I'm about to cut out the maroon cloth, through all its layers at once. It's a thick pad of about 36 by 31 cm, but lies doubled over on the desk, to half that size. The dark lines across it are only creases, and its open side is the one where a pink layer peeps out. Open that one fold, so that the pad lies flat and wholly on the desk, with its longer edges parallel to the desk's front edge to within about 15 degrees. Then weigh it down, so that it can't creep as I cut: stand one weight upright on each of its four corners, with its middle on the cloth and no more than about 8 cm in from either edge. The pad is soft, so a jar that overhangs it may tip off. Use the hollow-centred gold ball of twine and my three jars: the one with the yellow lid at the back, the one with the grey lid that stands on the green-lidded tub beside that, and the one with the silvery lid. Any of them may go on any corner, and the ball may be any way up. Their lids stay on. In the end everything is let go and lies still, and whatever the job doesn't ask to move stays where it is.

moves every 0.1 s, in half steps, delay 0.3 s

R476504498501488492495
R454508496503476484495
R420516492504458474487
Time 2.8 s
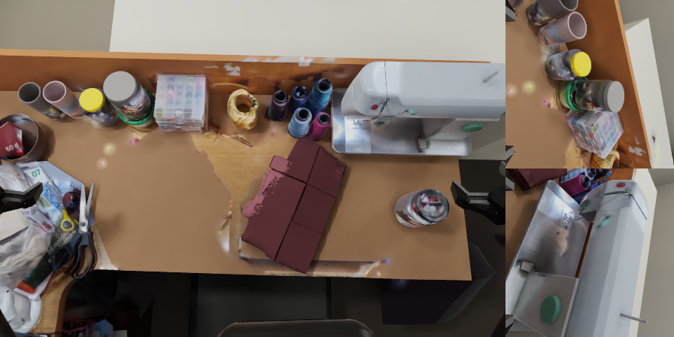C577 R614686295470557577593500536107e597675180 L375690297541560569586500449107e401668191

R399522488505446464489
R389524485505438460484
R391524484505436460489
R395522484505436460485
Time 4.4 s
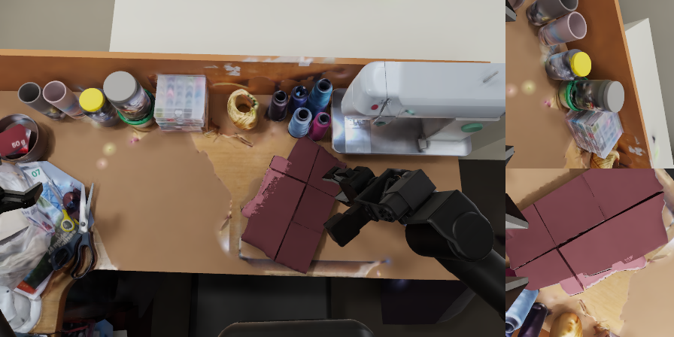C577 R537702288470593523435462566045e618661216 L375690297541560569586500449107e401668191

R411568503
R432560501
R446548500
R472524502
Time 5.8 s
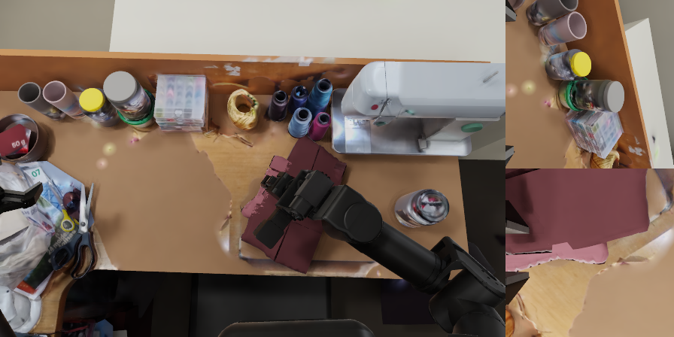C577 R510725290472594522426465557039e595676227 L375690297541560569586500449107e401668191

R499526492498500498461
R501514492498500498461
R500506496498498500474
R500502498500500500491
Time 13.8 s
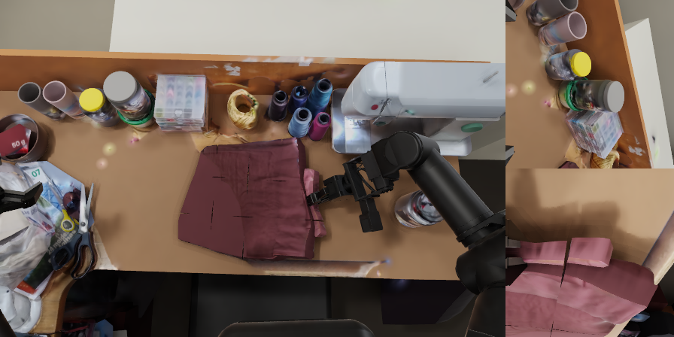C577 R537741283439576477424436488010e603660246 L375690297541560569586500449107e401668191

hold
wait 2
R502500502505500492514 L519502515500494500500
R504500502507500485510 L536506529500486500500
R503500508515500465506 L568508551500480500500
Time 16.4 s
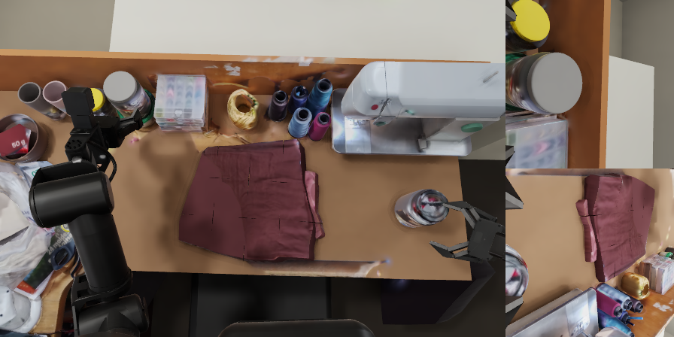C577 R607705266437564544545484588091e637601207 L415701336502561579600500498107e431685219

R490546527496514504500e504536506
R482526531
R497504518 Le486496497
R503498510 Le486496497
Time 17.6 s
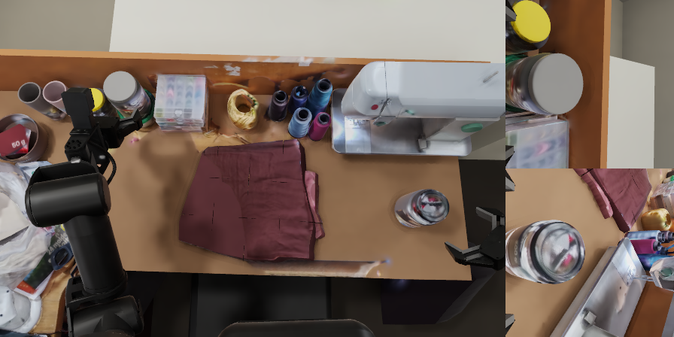C577 R617714268447564555572500570106e638605207 L415701336502562579600500498107e429684219

hold
R491512509 L501510514
R481524519 L502522528
R470534530 L503532544
R465540537 L502538552
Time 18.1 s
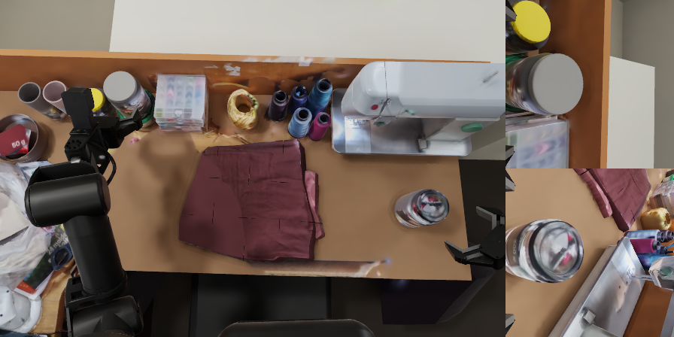C577 R616714268447564555572500569106e638606207 L415701337502562579600500498107e429684219

R465542539 L502542554e491488537
R465540539 L502542554e489486539
R473532534 L498534546
R478524526 L503524536
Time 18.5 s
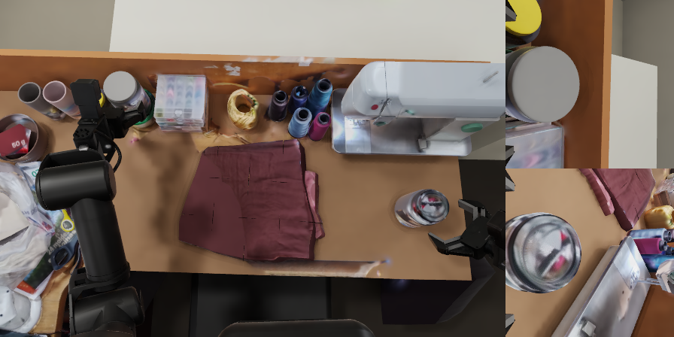C577 R609723275447565555572500570106e638614206 L416710347502561579600500498107e429683225

R491514513500502500460 L502510520500502500460
R498504506500502500460 L501502508500500500460
R502500502500500500460 L500498502500500500460
R502500500500500500460 L500498502500500500460
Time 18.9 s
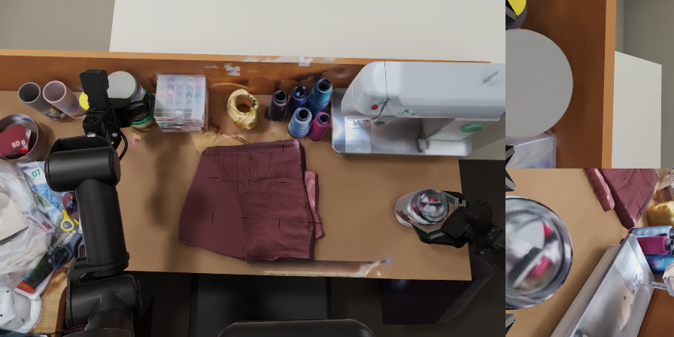C577 R605728279447564555572500569103e637622206 L416715353502562579600500498103e429681230

R502500500500500500460 L500496502500500500460
R502500500500500500460 L500496502500500500460
hold
hold
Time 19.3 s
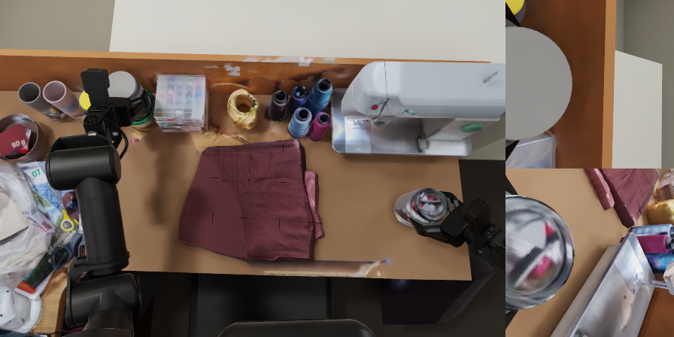C577 R604728280447564555572500569085e637622206 L416715354502562579600500498088e429681230

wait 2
R500476500 L500476494
R500450500 L499454488
R486420499 L499428464
R470404494500496502490 L499418438
R425430482500492502490 L528432424502508500490
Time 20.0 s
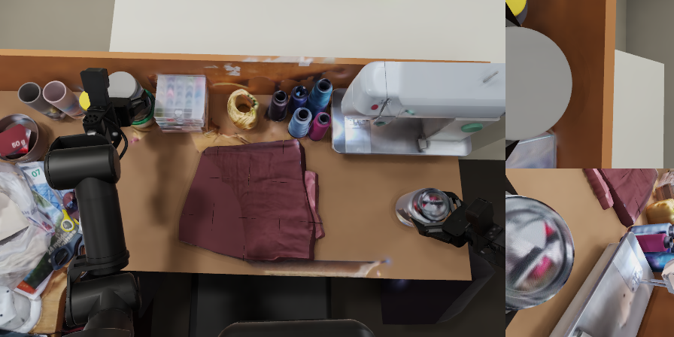C577 R605724280448565555573500569085e637616207 L416711352502563578600500497088e428681229

R390464474500492500490 L556446422502516500490
R362484465500490504490 L595480435502526500490e484508445
R362490469502490504490 L614502453502532500490e486504451
R362496469500492504490 L626518455500536500490
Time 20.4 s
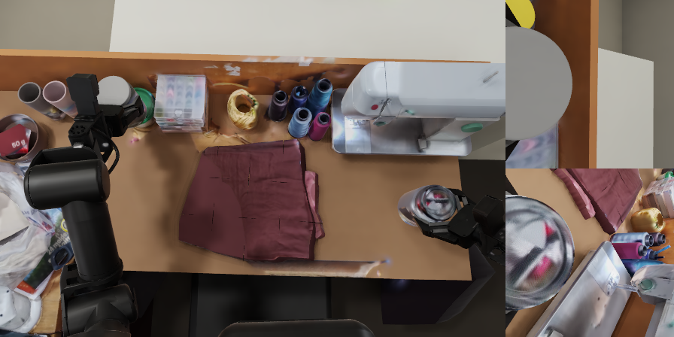C577 R597712278447565554571499570085e637604208 L420699340505562578600500494088e426682223

R358494469500490504490 L628514458500536500490
R360490471502490504490 L628514458500536500490
R360490471502490504490 L630512458500536500490
R358490471502490504490 L630514456500536500490
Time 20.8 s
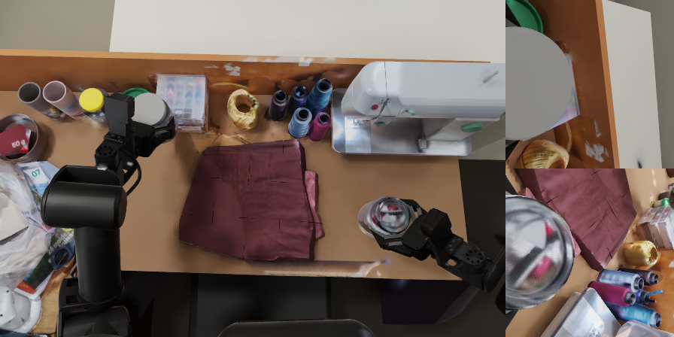C577 R567712270444566550567500575085e638610208 L446699330525562575595499469088e424683214

R358486473502492504490 L630512458500536500490
R363488476504492506490 L630514456500536500490
R367494476504492506490 L629510460502536500490
R413526483502494504490e454612474 L629510460500536500490
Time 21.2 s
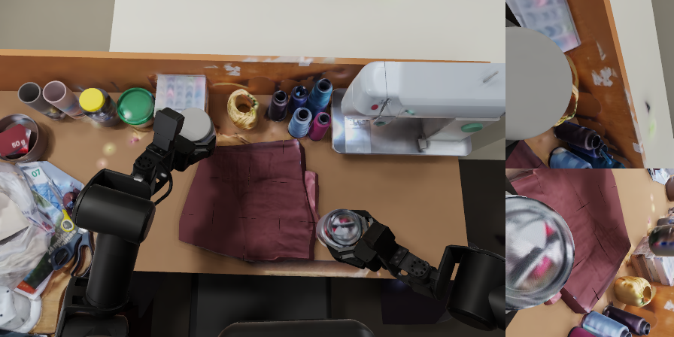C577 R544713264442567547563500578085e636624206 L469702322541562567586499449088e424683213

R452548492502496504490e460578471 L627512460500534500490
R490554497 L629512466502528500490
R494536496 L631516470500524498490
R492512499 L628524482500516498490
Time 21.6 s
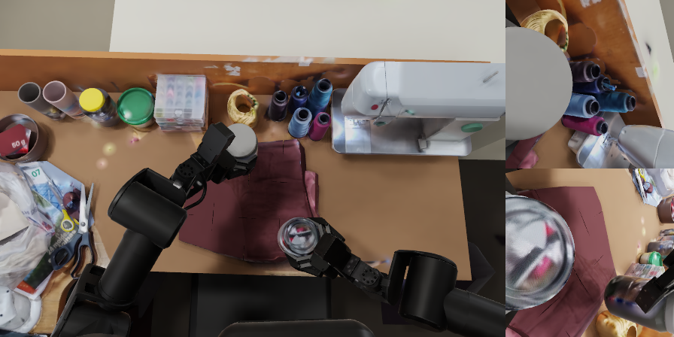C577 R523716261438564545558500581085e629647203 L495705314556562555570500429088e425683217

R496504498 L617530493
R496500498 L577550496
R496498498 L536564497
R498498496 L504560498
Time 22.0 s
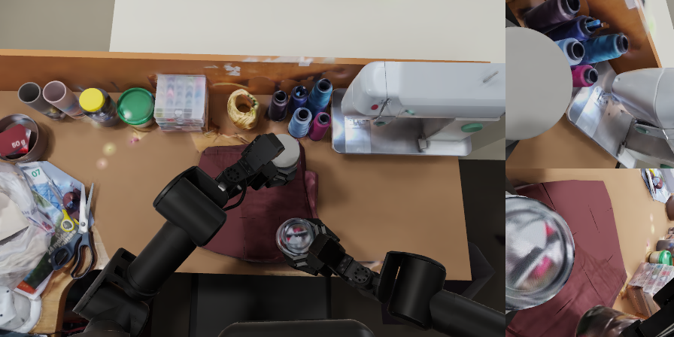C577 R522723261438565545559500581085e626652201 L523711309563562547560500420088e434685223

R498498496 L502542494
L500518498e490498505
L500508498e489496507
hold
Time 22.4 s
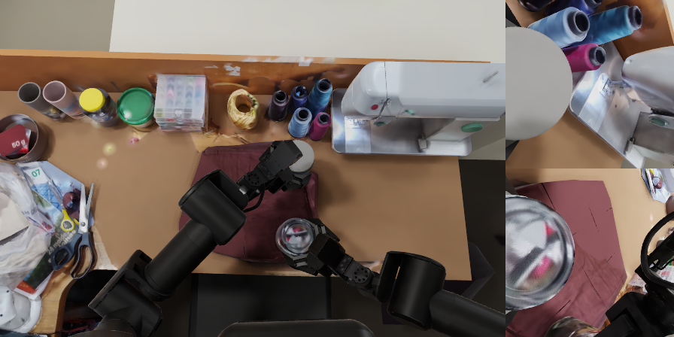C577 R522723261438565545559500581085e626652201 L527720309563562547559500420088e438686222

hold
hold
hold
hold
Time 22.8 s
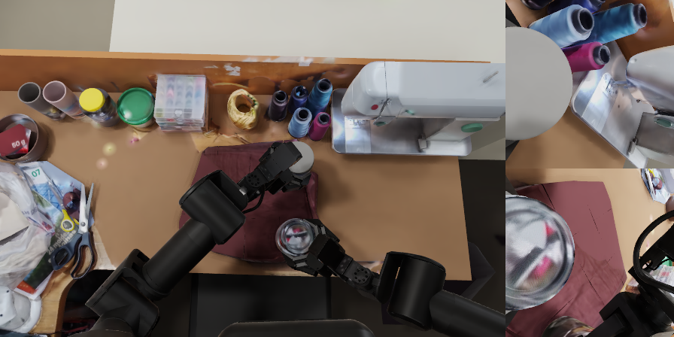C577 R522723260438565545559500581085e626652201 L527722309563562547560500420088e437685223

R500500502500500502523 L500500500500500500519
R500500500500500502523 L498500498500500500519
R517484491500500500520 L487484489500500500517
R532470480500500498508 L473470480500500500507
R549444468 L452448468
R563428457 L439436457
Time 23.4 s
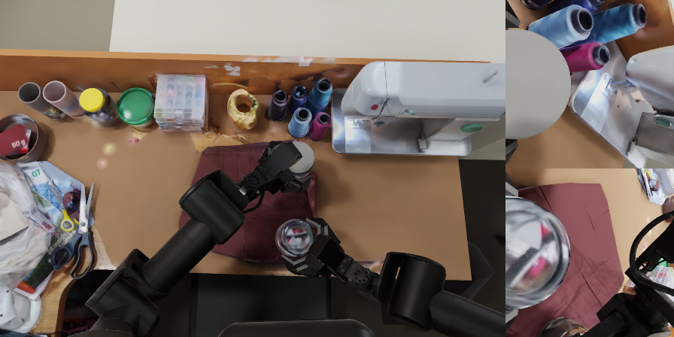C577 R522721260437564545558501581102e627650201 L527721309564562547559500420103e436685222

R585432462 L423438482500488500500
R599442469 L413448509498476502500
R617460485 L412472549498464502500
R625474494 L420488576498458502500
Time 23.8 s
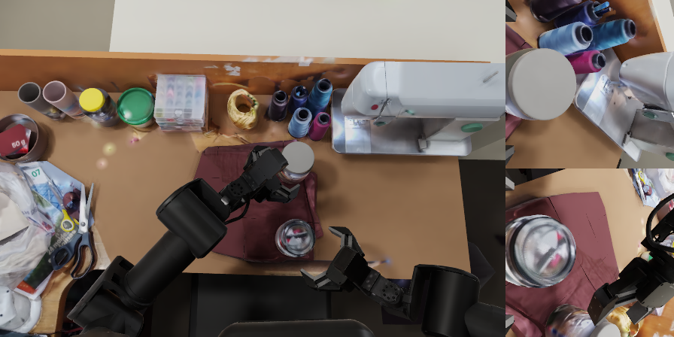C577 R535707253437563545559501581107e635624205 L515709302562562548562500421106e430685218

R630482502496500494500 L421502582496456502500
R628480504e469408532 L421502586496456502500
R602484506e476442522 L431514587490458505500e549500546
R576492500 L443526586485460507500e551492564
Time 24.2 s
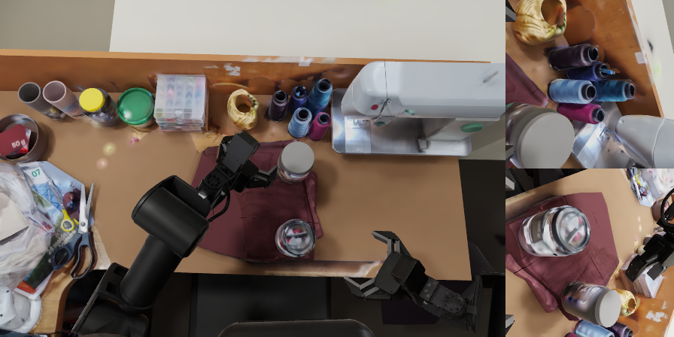C577 R554699251436563545558501581107e635596214 L500705313548563561579500438106e433686217

R540496499 L472544578479470508500
R518502501 L495564566471480508500
R504502502 L506558551473488508500
R504500502 L505546538479490508500
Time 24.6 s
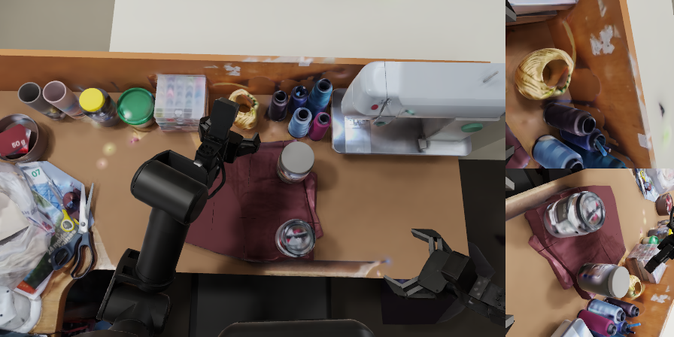C577 R572695252438564544558501581107e631584218 L488710330526571566593500463106e444685226

R504500502 L504524520490496503500e505482537
R504500502 L502506506e493494514
L494502502
hold
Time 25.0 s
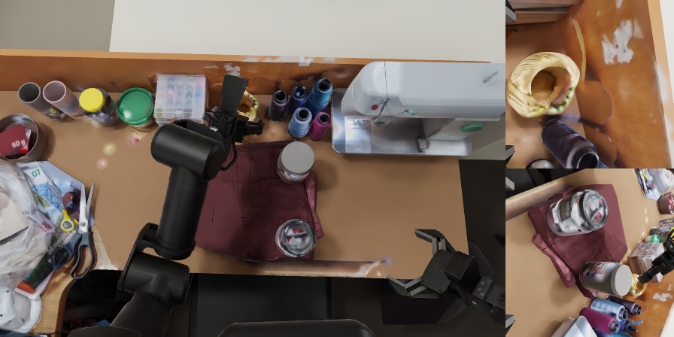C577 R573695252438565544558501581107e631583218 L489720339517581556596500472106e453681239

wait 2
L501516508
L507532519
L508548527
L510554533498500502500
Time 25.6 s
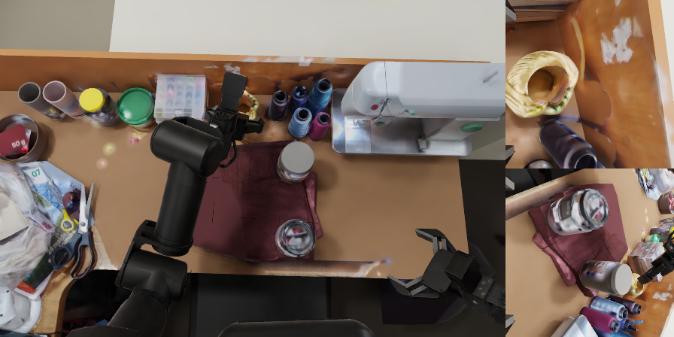C577 R573695252438565544558500581107e631583218 L489721340517582555596499472106e453680240

L509558535e487478537
L513556537e487474541
L502548530
L506536521
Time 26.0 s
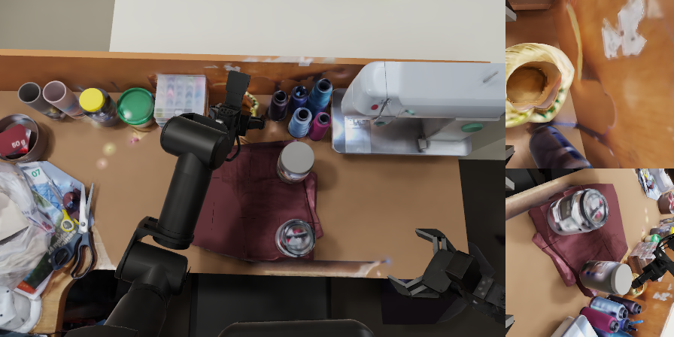C577 R573695252438565544558500581107e631583218 L491731346517582555596499472106e453678244

L505518510500500502460
L504506502500500502460e495494510
L502500500500500500460e492496505
L496502500500500502460
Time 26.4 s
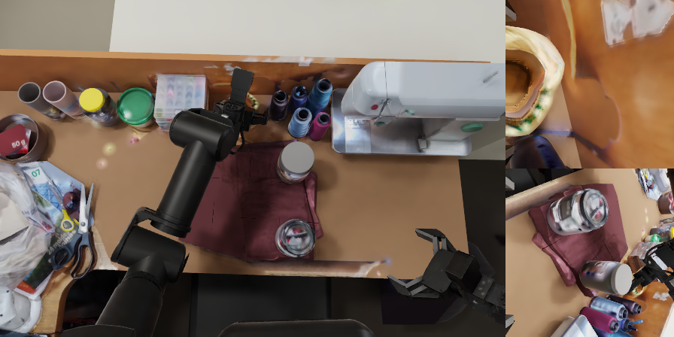C577 R573695252438565544558500581107e631583218 L492740352516582554596500472099e452674250

L498502500500500502460
L498502500500500500460
L498502498500500500460
hold
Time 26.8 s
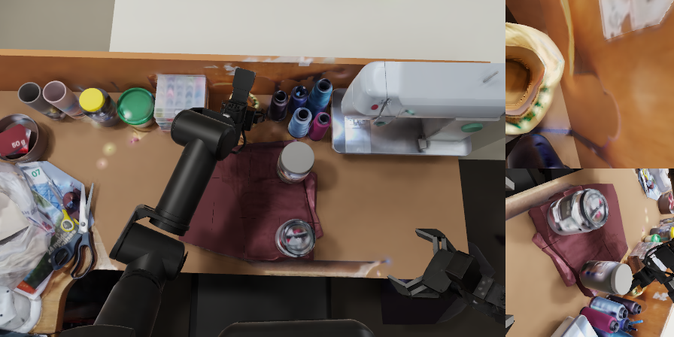C577 R573695252438565544558500581107e631583218 L493739352516582555596500472082e451674251

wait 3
L500478496
L501456492
L502436478
L499428462e472516476
L497444434e465526457
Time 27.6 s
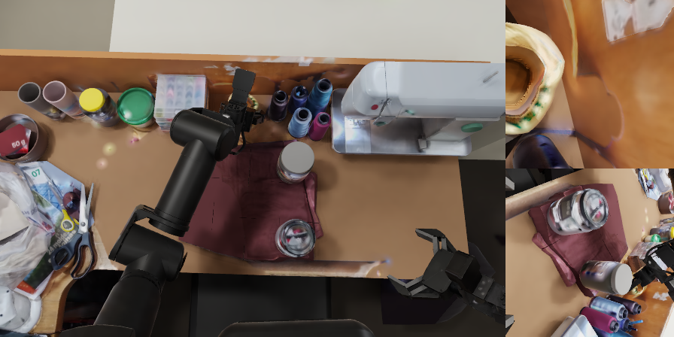C577 R573695252438565544558500581107e631583218 L492736350515583554596501472081e450675249

L490456419
L481470408
L465472411
L440482423e439518433
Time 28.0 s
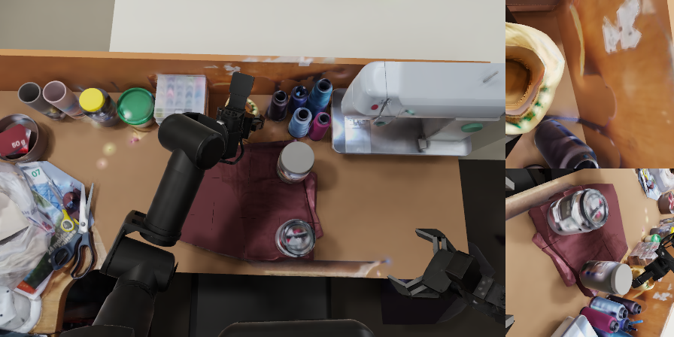C577 R573695252438565544558500581107e631583218 L491725337515583554596501472081e444679241

L427490434e418506440
L412504447
L417512452
L444538468
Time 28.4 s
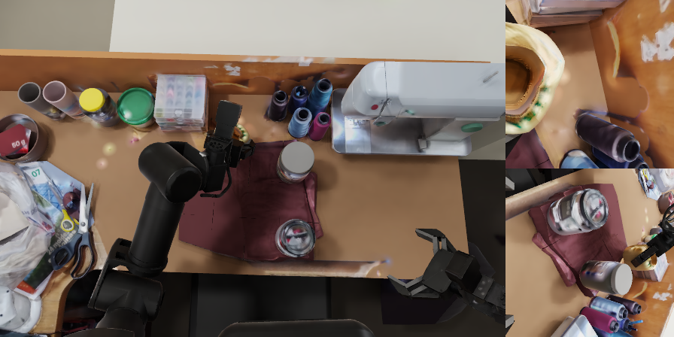C577 R573695252438565544558500581107e631583218 L483722322516582554596500471081e437683229

L471560484e444484472
L493556491e467488489
L498544494
L504518500
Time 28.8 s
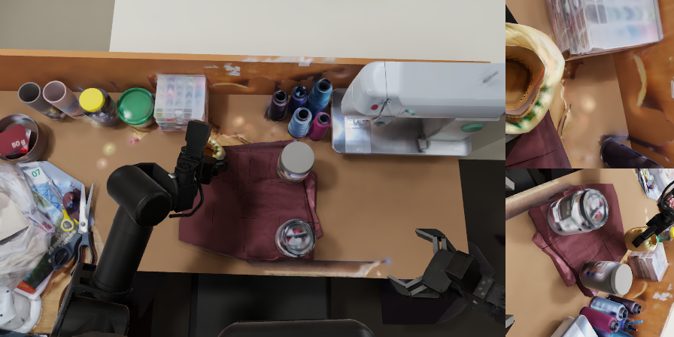C577 R573695252438565544558500581107e631583218 L469728314516582556596500473081e422682218

L500508498
L500506496
L500506496
L500506496
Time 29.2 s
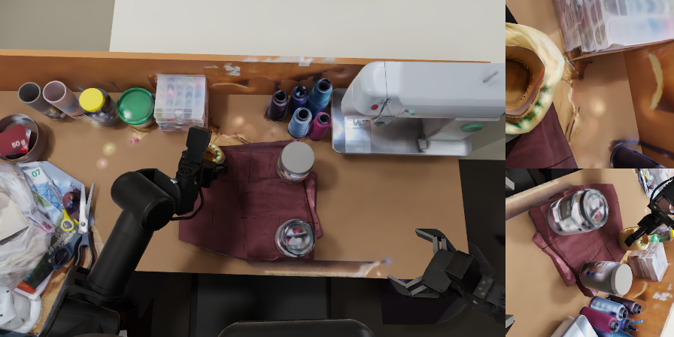C577 R573695252438565544558500581107e631583218 L468733314516582556596501472081e419681217

L500506496
L500504496
L500504496
L500504498
L500504498
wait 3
L500502498498502500526
L500500498498502500526
L497478486500500500522
L495450484504500498507
L488422467
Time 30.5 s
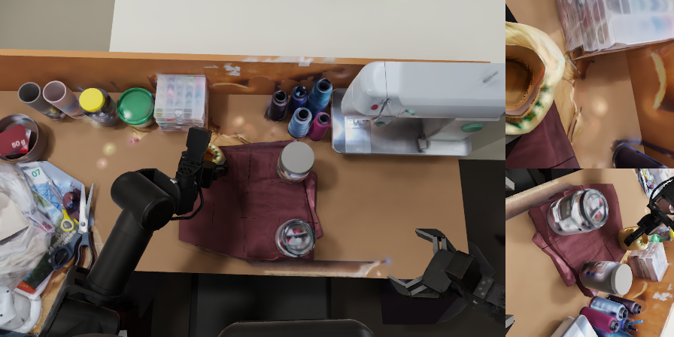C577 R573695252438565544558500581107e631583218 L468735312516583553596500471099e419681216

L481402456
L455396483514490495500
L429402509525480494500e450476452
L399434536524468496500e449474460
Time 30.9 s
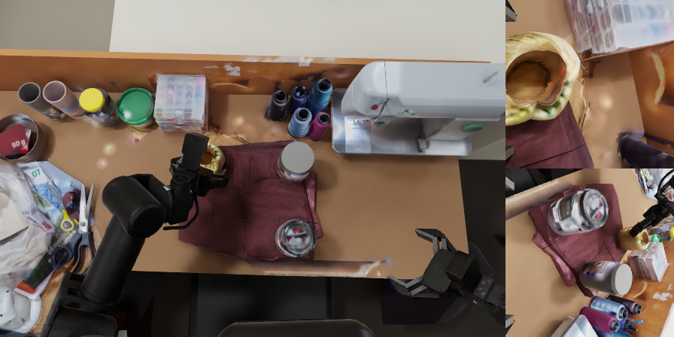C577 R573695252438565544558500581107e631583218 L466722304516583553596500470107e417680212

L387462556522462498500
L383480561510456497500
L381488561502452498500
L381484567498450498500
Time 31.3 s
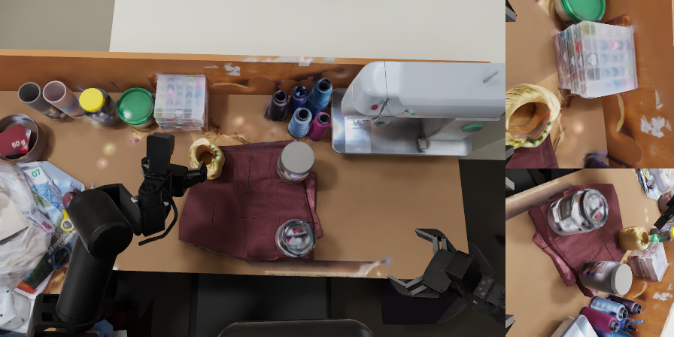C577 R573695252438565544558500581107e631583218 L449709311506573568600500491107e413679206

L383486567496450496500
L382484569498450496500
L383486567498450496500
L394498568498458496500
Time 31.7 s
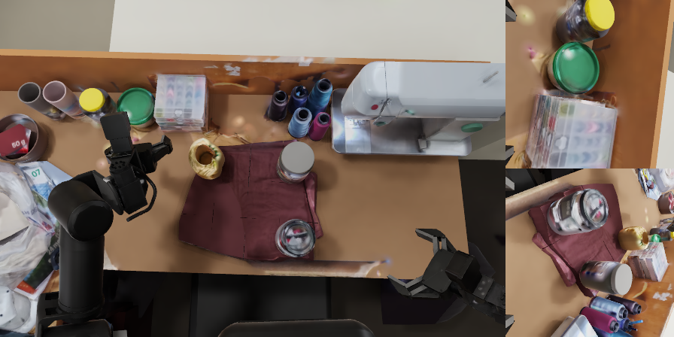C577 R573695252438565544558500581107e631583218 L424709322483575564597500526107e418680213

L407512567498464498500
L440524554500480498500
L471532544
L486518523
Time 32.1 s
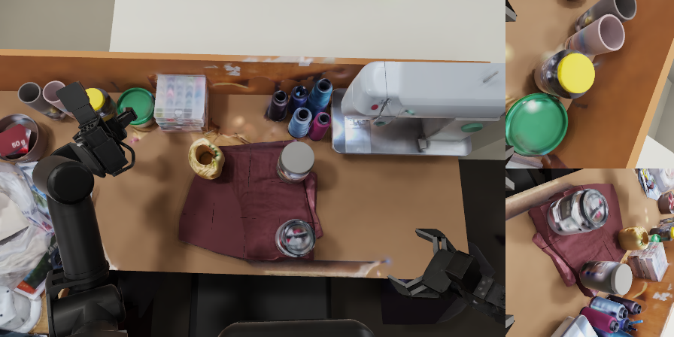C577 R573695252438565544558500581107e631583218 L401711334465577553584501555107e421680226

L495498510
L499490508
L498490506
L498490506
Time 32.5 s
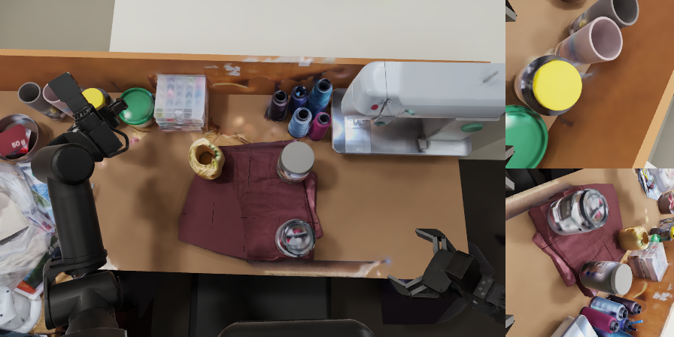C577 R573695252438565544558500581107e631583218 L398716338464578552583500556107e420678231

L500492504
L500494504
L500496502
hold
hold
